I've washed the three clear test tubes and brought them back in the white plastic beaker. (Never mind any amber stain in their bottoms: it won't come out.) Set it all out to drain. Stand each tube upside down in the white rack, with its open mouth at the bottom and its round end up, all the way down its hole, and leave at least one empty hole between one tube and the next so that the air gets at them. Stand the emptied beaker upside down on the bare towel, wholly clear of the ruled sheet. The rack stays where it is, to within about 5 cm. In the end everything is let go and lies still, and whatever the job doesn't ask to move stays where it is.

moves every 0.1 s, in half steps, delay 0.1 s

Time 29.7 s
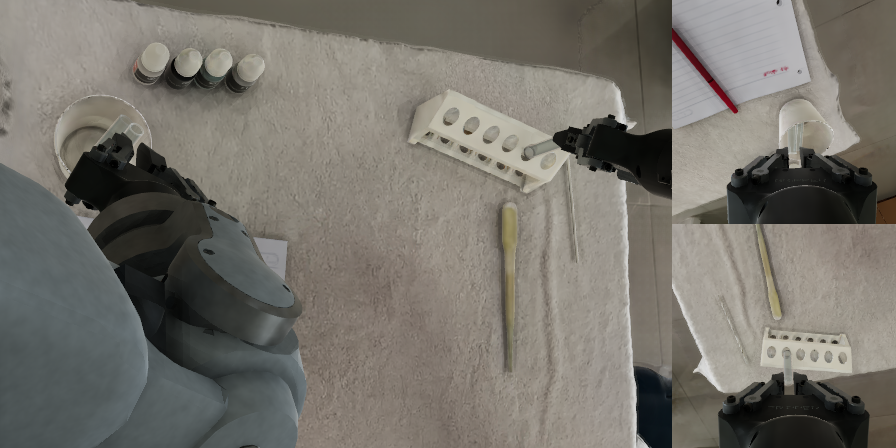C566 R620654301506593535403497525011e632528204 L528659292507584554407486534015e451550275

R503528497 L501514508
R501532497 L501512508e493526503
R500532500 L503508507e491528504
R500530500 L500506506
R501524502 L502500506500498500492
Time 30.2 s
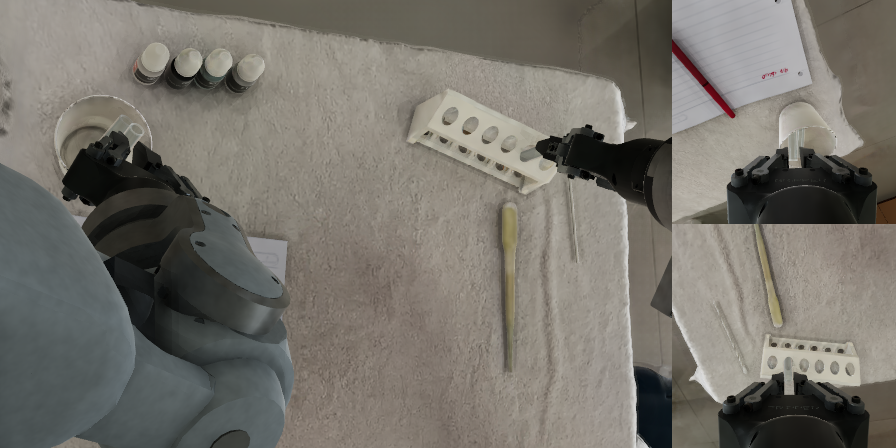C566 R621661300507594535403497525011e631530208 L528662293507584553407486534015e450554275

R501518502 L501502502500500500492
R499508503 L499490498
L500480496
L500462494e487490499
L500456494e487486499
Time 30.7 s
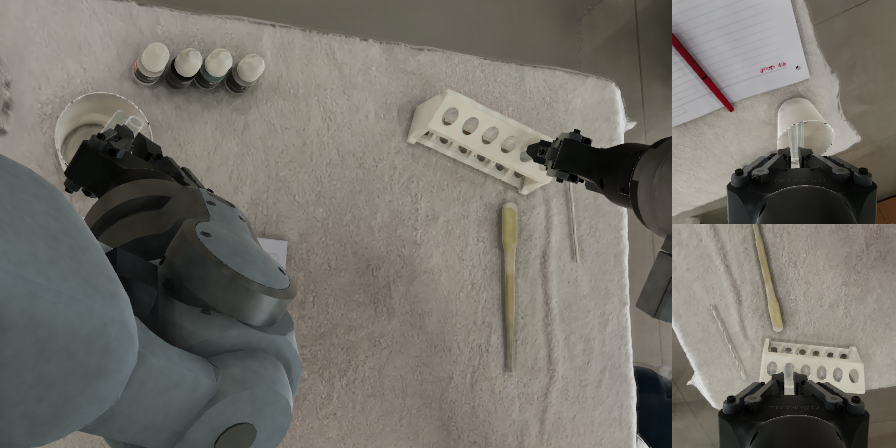C566 R621664300507594534403497525011e631531210 L528659294506584554407485534011e449553275

L502462493500500500504
L502468495
L500474496
L501478497
L499482498
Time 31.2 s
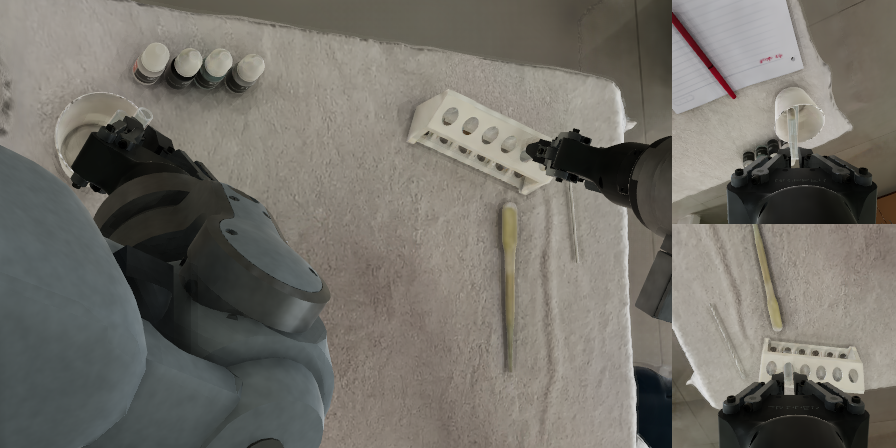C566 R620664300506594535403497525011e631531210 L528651293506584554407485534011e447549275

L501484497
L499486498e503476497
L501488497e505472496
L502486499
L501492497
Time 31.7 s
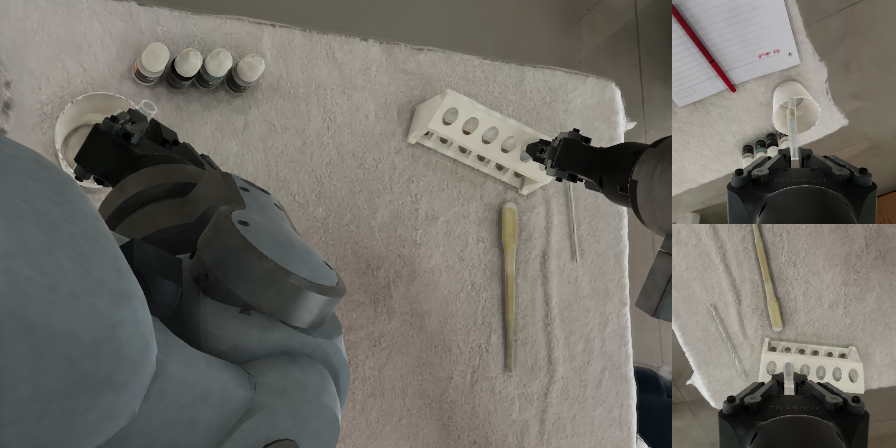C566 R620664300506594535403497525011e631531210 L528647294506584554407485533011e447545274

L500496496
L500500496
hold
hold
hold
R500498500502500499514 L501494497495494493500
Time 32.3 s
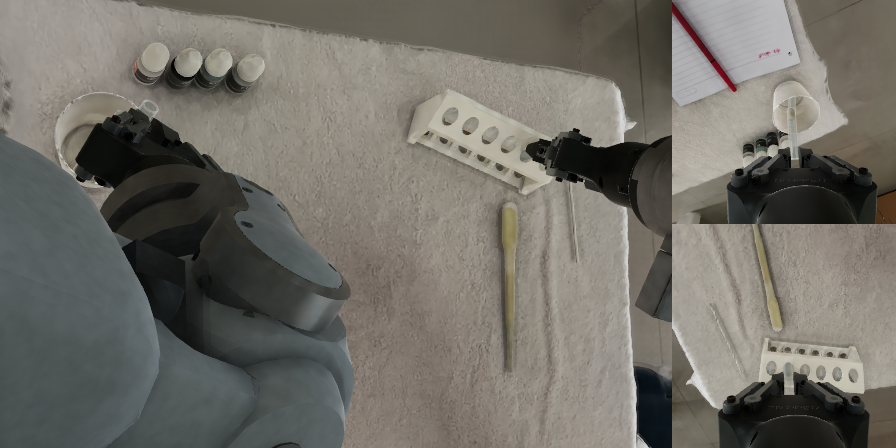C566 R620664300506594535403497525011e631531210 L528647293506584554407485534011e446545274

R502498499502500499509 L501488497492488486500
R501486497500500500506 L504484500491486482500
R501472497 L507488497488484481500
R500452500 L508486499488482479500
R500442500 L508486499488482479500e471498496
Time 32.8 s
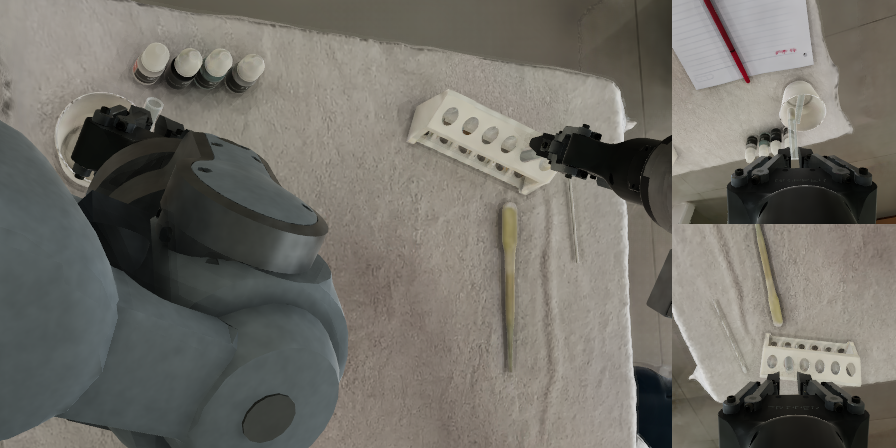C566 R621660301507593535403498524020e632530206 L528644293512587548403500523011e439546274

R485446495512504510508 L510486498488482481500e475496497
R468458489525510520508 L511484500489484483500
R455476477527512526506 L513486501487482482500
R446478478528510528500 L513488501485480482500
R446480478526510529500 L514488503485480482500
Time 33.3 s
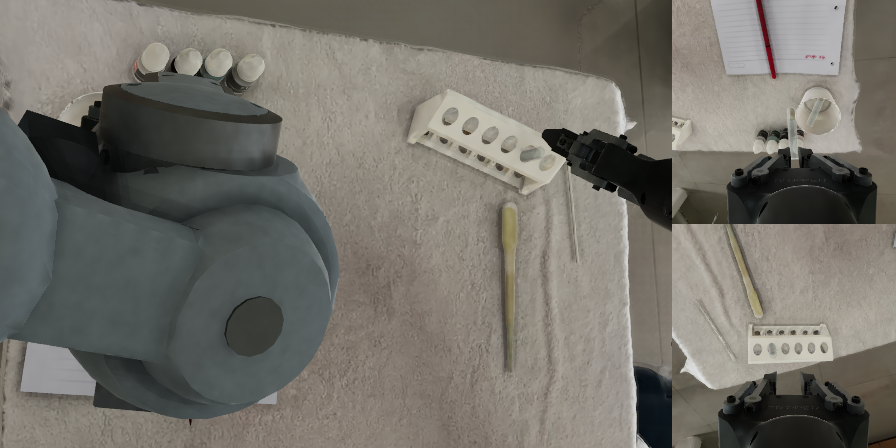C566 R615649299497587550406481529027e638535188 L530640292519590540402518507011e432547273

R444482477525510531500 L514488503487482482500
R444484483523506527500 L514488503487480482500
R452486493517504521500 L510494503492488490500
R464480490519506521500e489416498 L510494505490488491500
R458484480520506524500 L511492502484484487500
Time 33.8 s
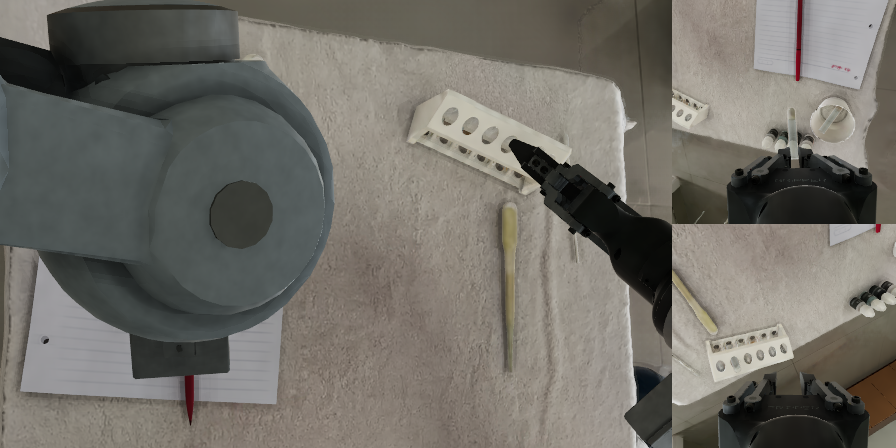C566 R603645296483573566416454529027e642551168 L533638292526591533405530490011e427552273

R452494469517504528500 L513488506484480485500
R448492471518504531500 L515490505484480485500
R451492474520506531500 L518490502484480485500
R449494473518504531500 L514492503484480487500
R446492476517502534500 L514492503484480487500
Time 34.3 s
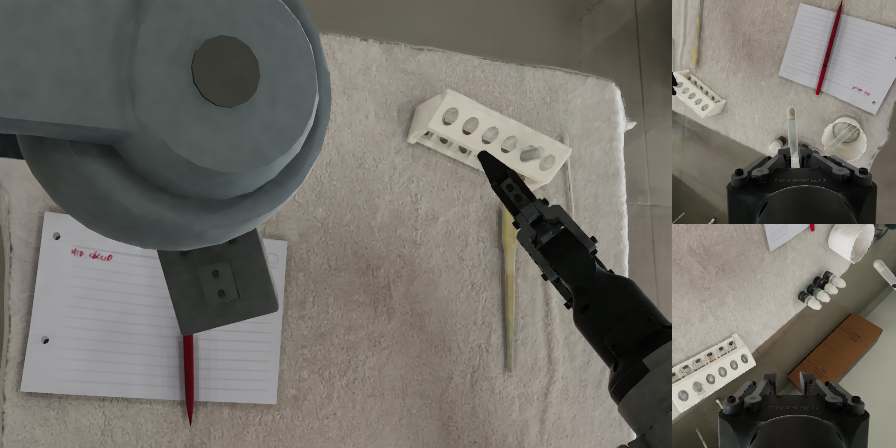C566 R591641291469552580433429520027e640540167 L537635291532592524413539470011e425557272

R448492477517502534500 L515492505482480487500
R448492477517500534500 L515492505480480488500
R446494478515500535500 L515490505480480488500
R450494481515500535500 L515492505480480488500
R450494481515498535500 L515492505480480488500
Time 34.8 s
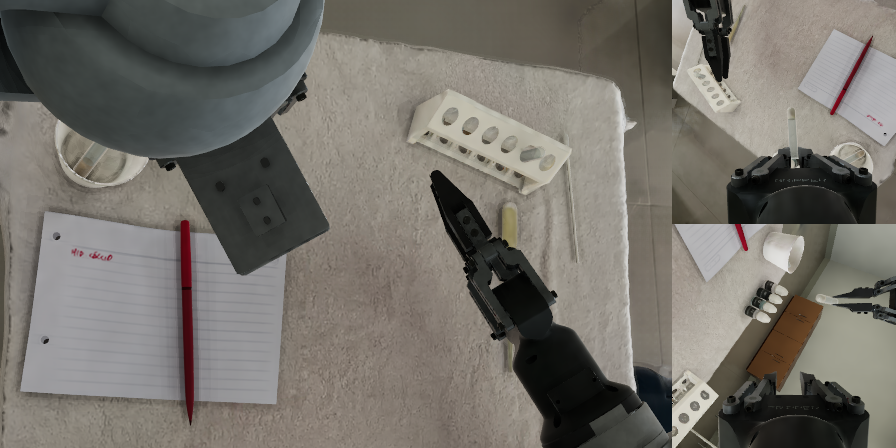C566 R576637286457526587458409506027e641548167 L540633291539591514424540450011e423562272

R456496485514498531500 L515494505483480489500
R471500492508498521500 L509496507489486494500
R476500494506498517500 L506498504490492497500
R474496495508498516500 L506498504490492497500
R474500493506496517500 L507498502492492497500
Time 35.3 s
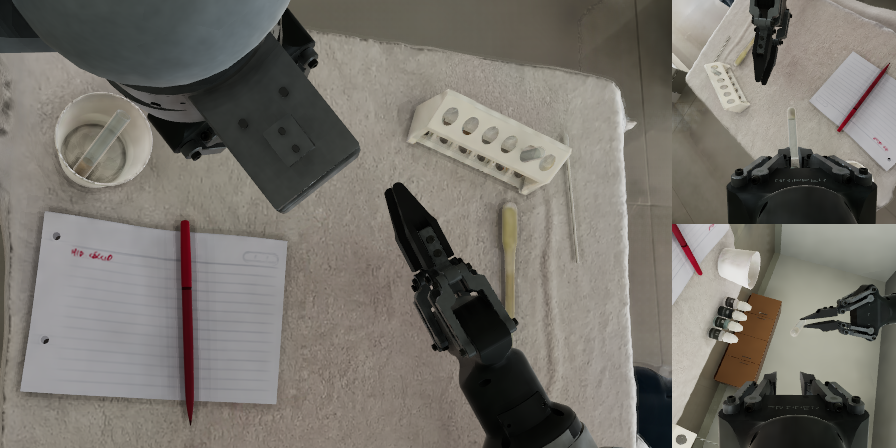C566 R567635284451507587479402496027e643561167 L543632291543590508433538436011e423566272

R479500495505496513500 L506500500494492496500
R486500497504498509500 L505500502495494498500
R484498498504500509500 L503500503495496498500e503492501
R485500499504498509500 L503498503495494498500e501490502
R485500501505498509500 L503500503496494500500
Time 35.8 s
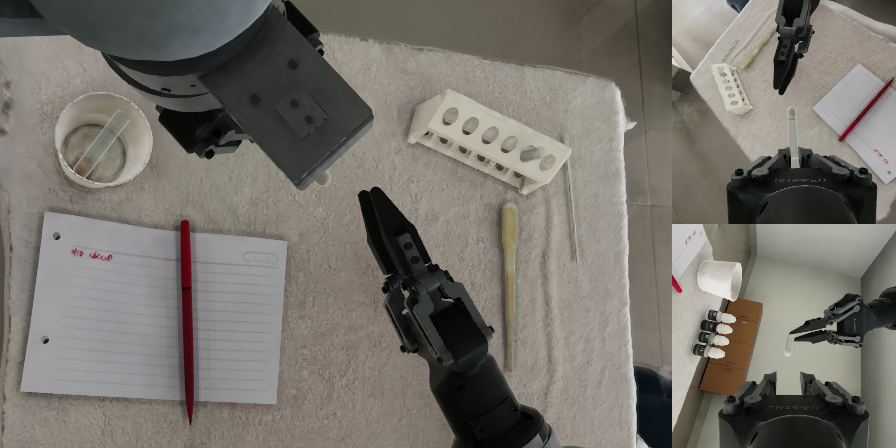C566 R562634283449498586490401491027e642569166 L544632291546589505437536431011e423567272

R488500502505498509500 L501502504496494500500
R490500502502498506500
R496500501
hold
hold
